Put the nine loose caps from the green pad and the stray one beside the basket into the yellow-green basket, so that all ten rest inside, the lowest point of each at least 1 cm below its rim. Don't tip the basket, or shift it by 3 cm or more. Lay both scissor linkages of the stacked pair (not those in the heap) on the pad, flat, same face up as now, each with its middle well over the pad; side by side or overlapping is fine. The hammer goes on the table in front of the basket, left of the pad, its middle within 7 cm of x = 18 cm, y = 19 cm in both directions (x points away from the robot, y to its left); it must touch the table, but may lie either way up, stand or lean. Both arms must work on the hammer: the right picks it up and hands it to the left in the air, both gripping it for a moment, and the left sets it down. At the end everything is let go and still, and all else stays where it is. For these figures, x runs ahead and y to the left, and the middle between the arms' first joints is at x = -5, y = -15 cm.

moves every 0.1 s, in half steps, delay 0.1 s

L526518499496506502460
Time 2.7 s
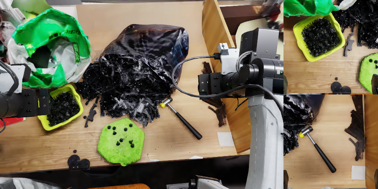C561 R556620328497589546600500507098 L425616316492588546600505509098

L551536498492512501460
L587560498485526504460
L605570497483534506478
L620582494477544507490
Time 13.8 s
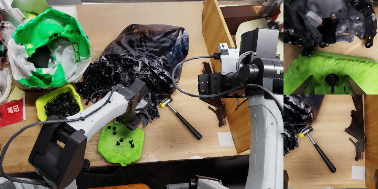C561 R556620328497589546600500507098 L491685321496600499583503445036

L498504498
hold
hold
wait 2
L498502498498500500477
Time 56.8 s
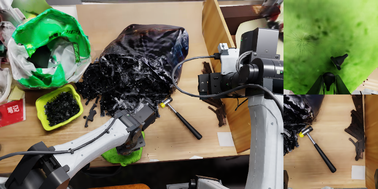C561 R556620328497589546600500507098 L489683300494600493595508531014

L369440583541504497500
L346456574550510502500
L340468569556514507500
L335470565557516511500
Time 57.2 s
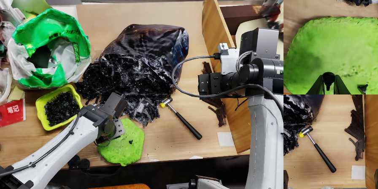C561 R556620328497589546600500507098 L469675312497599514593497537014

L335470563555518515500
L338470559552520516500
L344474556542522515500
L353478551535524512500
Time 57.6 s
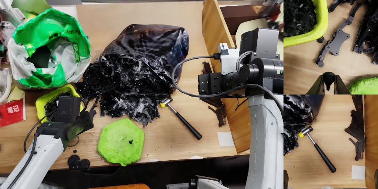C561 R556620328497589546600500507098 L439671323490589545592491538014

L375496553521526507500
L395516554510528501500
L444538548504528498500
L478528552512524499500
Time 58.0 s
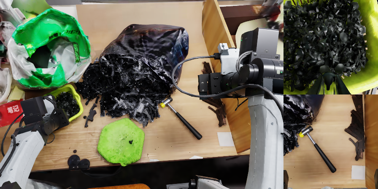C561 R556620328497589546600500507098 L416676329488585551593491536014

L501504540514520500500
L503492523510512499500
L505484513508508499500
L503484510508508499500
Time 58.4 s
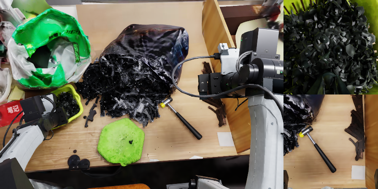C561 R556620328497589546600500507098 L414680333491584553595491530014

L503484510506508499500
L503484510506508499500
L501484510506506499500
L499486510506502499500
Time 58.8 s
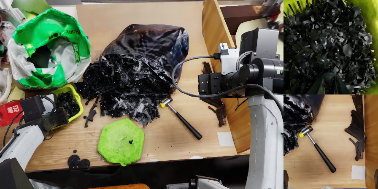C561 R556620328497589546600500507098 L415680334493584554596491527014

L497486508
L495488507
L495488505
L495488505
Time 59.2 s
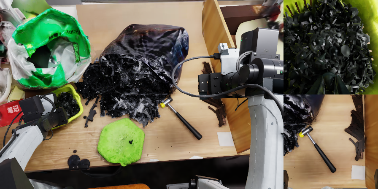C561 R556620328497589546600500507098 L415679334494583555596489526014

L497488506
L497490506
L497490506
L498494504
hold
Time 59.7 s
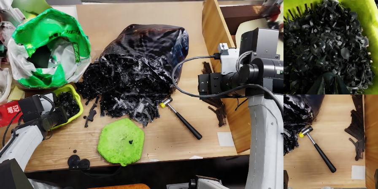C561 R556620328497589546600500507098 L415678334494582556596489526014

hold
hold
hold
L509476489500500500523
L517450480500500500523
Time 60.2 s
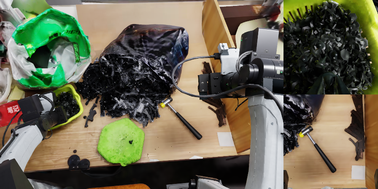C561 R556620328497589546600500507098 L415678334494582556596489526020

L567444464500500500511
L608456457
L644486443481520506500
L646524423458534511500
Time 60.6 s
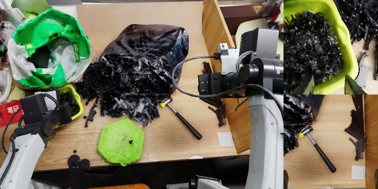C561 R556620328497589546600500507098 L428665330496580560597489520036

L626534429445548522500
L611512449450558526500
L601502464454564527500
L602508460452568528500
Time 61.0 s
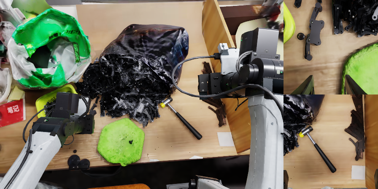C561 R556620328497589546600500507098 L453668318504594533600498493036

L612510455452572528500
L625510451452574526500
L633520448465554520500
L637532448478534513500
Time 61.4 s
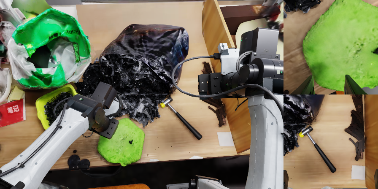C561 R556620328497589546600500507098 L475668310501600506589502454036

L600562454487512510500
L561586465491498509500
L519594478493492509500
L491596471488494513500
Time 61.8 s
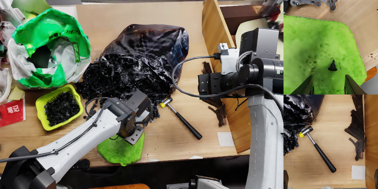C561 R556620328497589546600500507098 L494674306501600504582501443036

L484572470486496512500
L483548472488498513500
L485534474491500511500
L485532476491500511500
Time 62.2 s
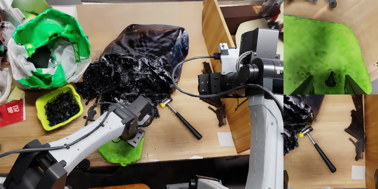C561 R556620328497589546600500507098 L494681306500600502584501445036

L485534476491502511500
L485532476491502511500
L488526480493502509500
L493516489495500505500
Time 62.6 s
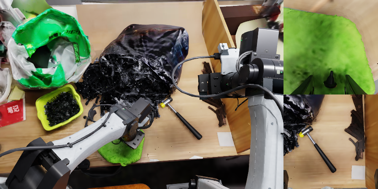C561 R556620328497589546600500507098 L493684304497600500583502445036

L495508495
L496504498
hold
hold
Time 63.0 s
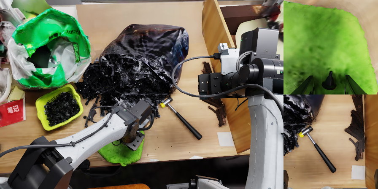C561 R556620328497589546600500507098 L492685303496600498583502445036

L498500500500500502476
L498500500500500502476
L500500500500500500489
hold
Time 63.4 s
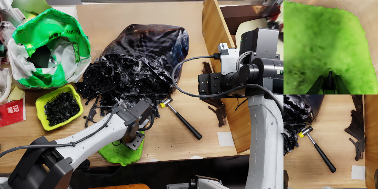C561 R556620328497589546600500507098 L492685303496600499583503445014

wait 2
L499472508
L498446516
L455434537508504499500
L420430561519510496500
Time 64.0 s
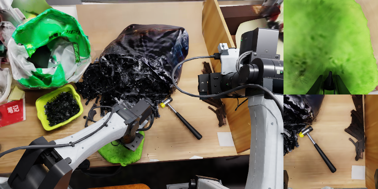C561 R556620328497589546600500507098 L490683302493600495583503445014

L373440565528520499500
L354452559534530504500
L343466547537540511500
L341472547539546513500
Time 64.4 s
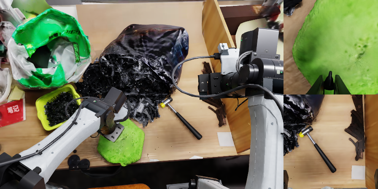C561 R556620328497589546600500507098 L471676310493599508582510444014

L339472545540552517500
L342472543538554519500
L344472539536554520500
L350474538532554518500
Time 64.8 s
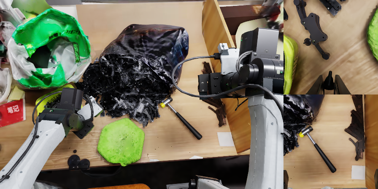C561 R556620328497589546600500507098 L443674318489595531573529438014

L360476539527552513500
L366478542521548509500
L384496546514540504500
L392498561516532502500
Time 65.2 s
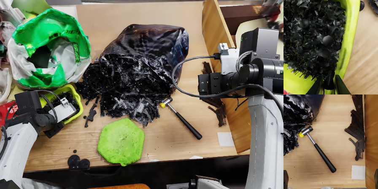C561 R556620328497589546600500507098 L416675321487591540562539432014

L437512557516526502500
L472526547514520500500
L496512532512516499500
L502500516508510497500
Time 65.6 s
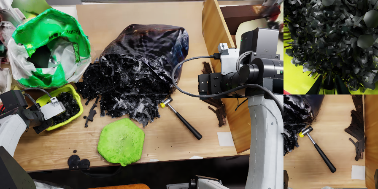C561 R556620328497589546600500507098 L405680328490589544555542428014

L503492508508508497500
L503490506508506497500
L503492506506506497500
L503490506506506497500
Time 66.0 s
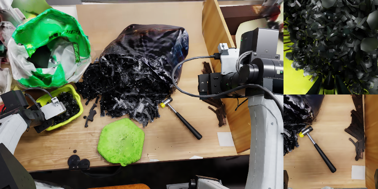C561 R556620328497589546600500507098 L405681328490589545553543427014

L501490506506504497500
L499490506
L498492504
L498492504
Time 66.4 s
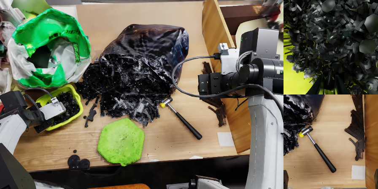C561 R556620328497589546600500507098 L406681329493588547553543427014

L498494502
L498494502
L498494502
L498494502
L498494502
L498494502
L498494502
L498494502
L498496502
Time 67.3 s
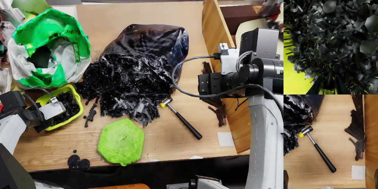C561 R556620328497589546600500507098 L406681329494588548553543427014

hold
hold
hold
L507478495500500502522
L515456490500500500522
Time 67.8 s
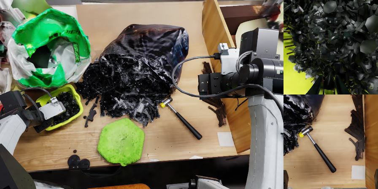C561 R556620328497589546600500507098 L406680329493588548553544427020

L542448483497472490511
L564450484498446480500
L577466483494422469500
L573484479491406461500
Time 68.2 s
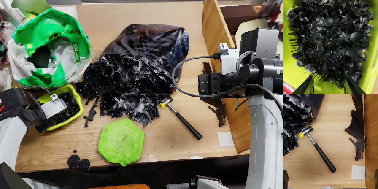C561 R556620328497589546600500507098 L413671326493588547563540434036

L566500474487398456500
L562502473487394456500
L566500472487392458500
L572498474489392460500
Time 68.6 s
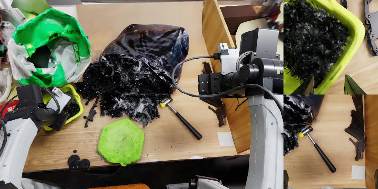C561 R556620328497589546600500507098 L425668325493592538592520467036

L587522476493412471500
L597546480496432479500
L567590482493454489500
L526620485491468495500
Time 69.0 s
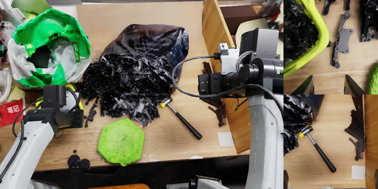C561 R556620328497589546600500507098 L440670324496593535600504501036

L497616488488478501500
L494604479483488504500
L496568479485494504500
L497544477487496505500
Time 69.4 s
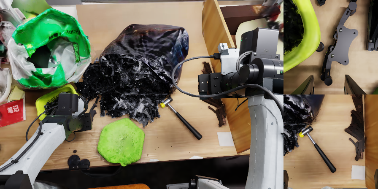C561 R556620328497589546600500507098 L441683326496594535599500511036

L498530480489498505500
L498528480491498505500
L498528482491498505500
L498528480489498505500
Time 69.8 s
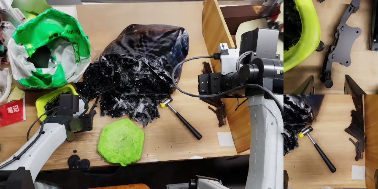C561 R556620328497589546600500507098 L441685325495594534599500512036

L498522484491500505500
L499514490496500503500
L499508494
hold
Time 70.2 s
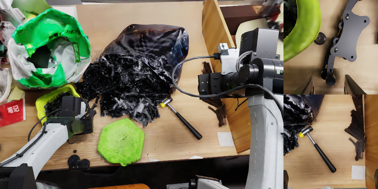C561 R556620328497589546600500507098 L441688323493595530599503513036

hold
hold
hold
L502500500500500500465
L502500500500500500465
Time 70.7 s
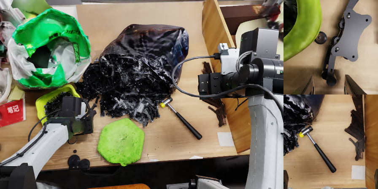C561 R556620328497589546600500507098 L441688323493595530599503513024

L500500500500500500488
L500500500500500500492
L500500500500500500492
L500500500500500500492
L500482498506500501492
L500462496514500502492
L521440480512500501492
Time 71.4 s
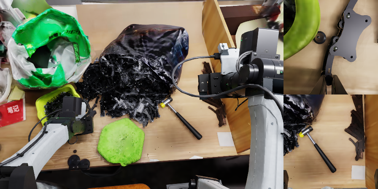C561 R556620328497589546600500507098 L441688323493595531599503513010

L538424468510500501492
L573438448504498500492
L596450439502494498492
L613462429500490498492
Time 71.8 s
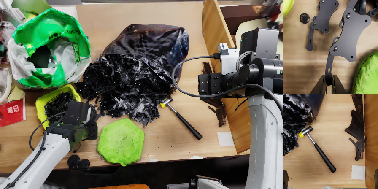C561 R556620328497589546600500507098 L451680314493595531600505507010

L618470424500486496492
L613472431507480495492
L610470441511476493492
L591482461513474492492
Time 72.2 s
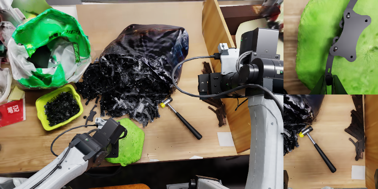C561 R556620328497589546600500507098 L471679297493596526600507502010

L574502473511476493492
L539516495509478495492
L523522511509482493492
L506512515508488497492
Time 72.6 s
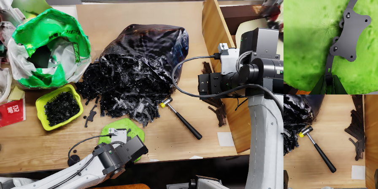C561 R556620328497589546600500507098 L482682291492596527600506507009

L494508503504494502492
L494500503
L496498502
L496498502
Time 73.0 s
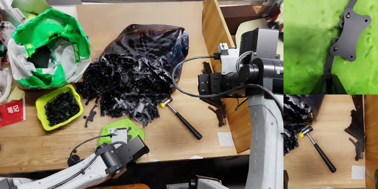C561 R556620328497589546600500507098 L483683293493595530599504512010

L496498502
L496498502
hold
hold
